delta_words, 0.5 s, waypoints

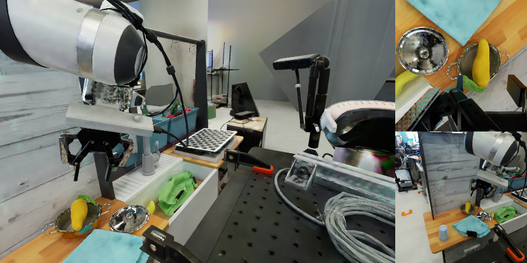R -234 229 378, -30 95 -5, -85 -29 -45, 54. Camera 373, 0 31 95, 100 0 0

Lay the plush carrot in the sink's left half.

R left 50 down 104 tipnear 1 ccw 1 tipright 1 close 1
